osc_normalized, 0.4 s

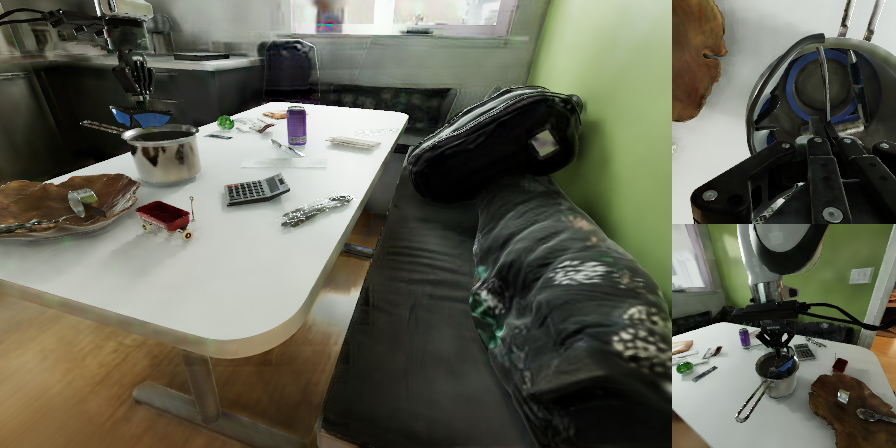R 569 329 172, -7 -8 -99, 75 65 -11, 4. Camera 266 -514 324, 66 56 -50, 65 -76 3

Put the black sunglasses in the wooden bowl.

[-0.310, -0.052, -0.060, -0.010, 0.020, 0.218, 1.00]
